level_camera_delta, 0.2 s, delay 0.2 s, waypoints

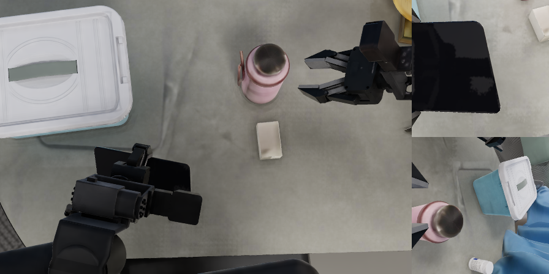R 181 881 271, -80 57 16, 26 10 96, 44. L -117 956 100, 10 97 24, -18 26 -95, 93. Camera 1092, 0 98 18, 100 0 0

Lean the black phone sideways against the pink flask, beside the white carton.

R480494494494501506499 L517455526518501495489
